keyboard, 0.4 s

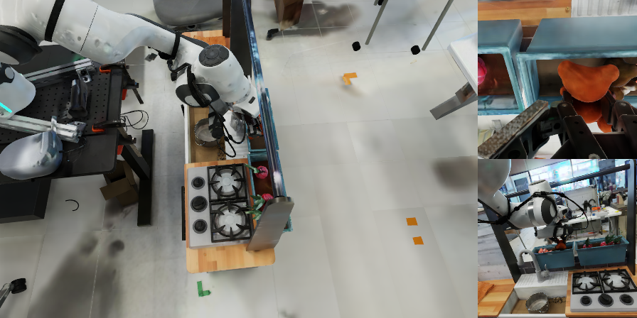R 72 796 504, 37 93 0, -7 3 100, 33. Camera 1100, 1 90 45, 100 -1 0

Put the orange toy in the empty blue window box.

> a1 f26 s1 x33
